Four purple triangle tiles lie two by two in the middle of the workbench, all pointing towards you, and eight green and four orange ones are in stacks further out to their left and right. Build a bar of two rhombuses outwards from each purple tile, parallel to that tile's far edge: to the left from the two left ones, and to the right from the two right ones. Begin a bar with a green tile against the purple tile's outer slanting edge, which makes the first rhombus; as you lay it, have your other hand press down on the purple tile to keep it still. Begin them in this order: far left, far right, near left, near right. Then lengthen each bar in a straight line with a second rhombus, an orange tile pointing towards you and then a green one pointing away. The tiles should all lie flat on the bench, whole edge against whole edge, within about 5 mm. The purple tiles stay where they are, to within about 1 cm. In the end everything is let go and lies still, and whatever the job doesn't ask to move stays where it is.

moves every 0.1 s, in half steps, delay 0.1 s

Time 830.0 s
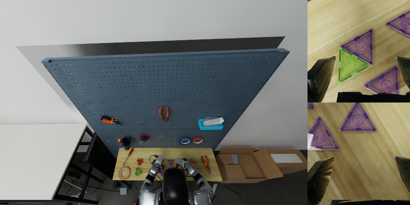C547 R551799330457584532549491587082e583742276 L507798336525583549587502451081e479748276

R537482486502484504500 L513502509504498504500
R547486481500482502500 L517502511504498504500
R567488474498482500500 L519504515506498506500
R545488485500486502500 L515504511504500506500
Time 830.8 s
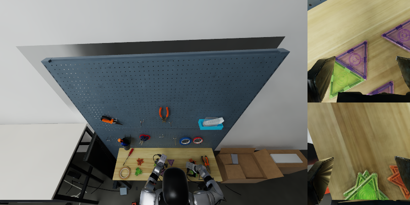C547 R571799319454587516530498595082e593735272 L513799340521582553588508453081e485747279

R532494492502492502500 L508504508
R528494496502492500500 L506504506504500502500
R528494496502492498500 L508502506504500502500
R532496496502490498500 L510502507504500502500
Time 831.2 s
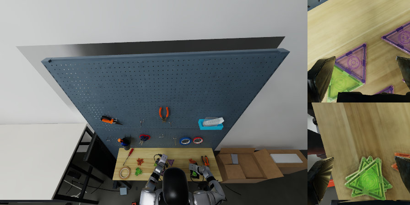C547 R575800316453588512525500597082e594734272 L514800340519582554588510453081e486747280

R528494500502490498500 L508502508
R524494501502492498500 L506502506504500504500
R522494501502492498500 L506502504
R522494501502494498500 L506500506
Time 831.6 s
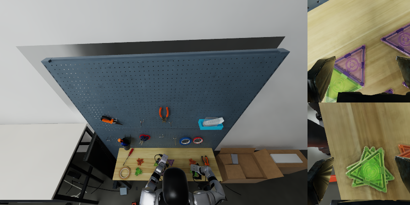C547 R579801315454588508521502598082e594733273 L515801341518582555588512454081e487747280

R522494501502494498500 L506500506
R518494501502494500500 L506500506
R514492505504496500500 L506498504
R510492507 L504498504
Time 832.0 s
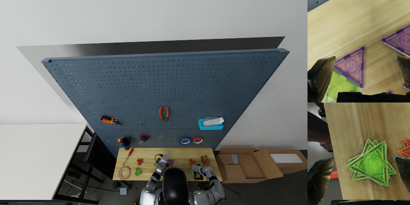C547 R581801314454589506518503598082e594733273 L515802341518582555588512454081e488747281

R504492508 L504496504
R504492508 L504498504
R502490508 L504498502
R502490508
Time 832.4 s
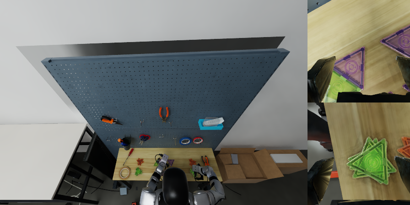C547 R582801314454589506518503598082e594733274 L516802341518581556588512454081e488747281

R502492508
R504496504
R504498502
hold
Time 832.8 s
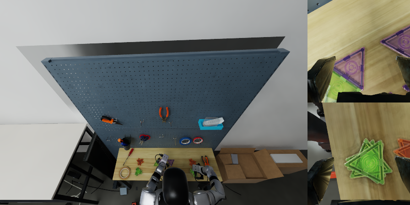C547 R582800315454588507517501599082e594733274 L516802341517581556588513454081e488747281

hold
hold
hold
R508514498500494500500
R514530495500490500500
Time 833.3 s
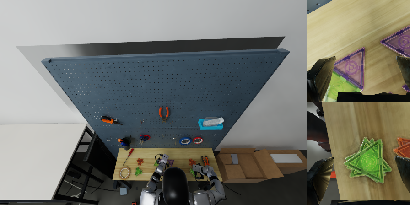C547 R582800315454588507517501599082e594733274 L516802341518581556588513454081e488747281

R512532493500492498493
R505526490498494498493
R502514494
R496508498
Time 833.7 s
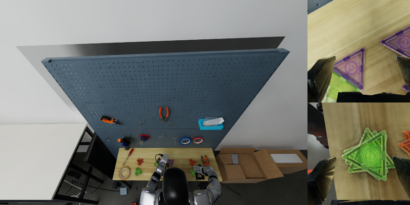C547 R585804314455589506513500599076e591735278 L516801341518581556588513454081e488747281

R496504498500500502494
R492504500500500502494
R492502500
R492502502
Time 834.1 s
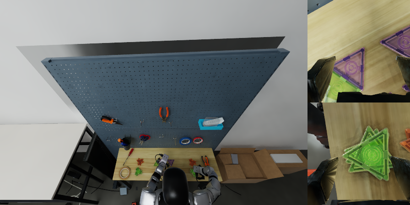C547 R585805314455589505513501599070e590735279 L516801341518581556588513454081e488747281

R494502502
hold
R500502498500500500482
R498500498500498500482
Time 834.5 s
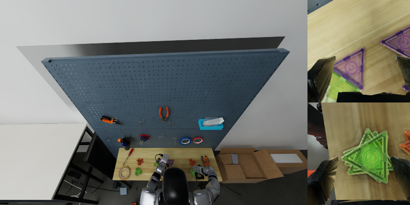C547 R584805314454589506513501599066e590735279 L516801341518581556588513454081e488747281

R498500498500498500491
R500500498498500500493
R504500498498500500493
R504500498498500500493
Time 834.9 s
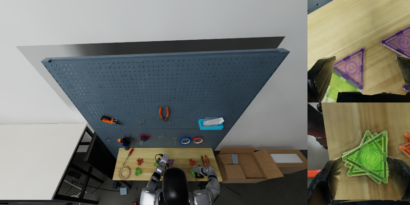C547 R584805314454589505513500599059e590735279 L516801341518581556588513454081e488747281

R502494502
R498488506
R483480513500516500490 L502502506
R469476520500532500490 L507504512
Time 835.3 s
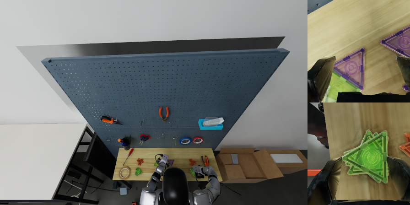C547 R584804314455589504513502599059e590735278 L516801342518581556588513454081e489747281

R440472533500542502504 L509508514
R424472546502544504500 L509512510
R424478542500546502500 L507512512500498502500
R422486538498546502500 L507512512
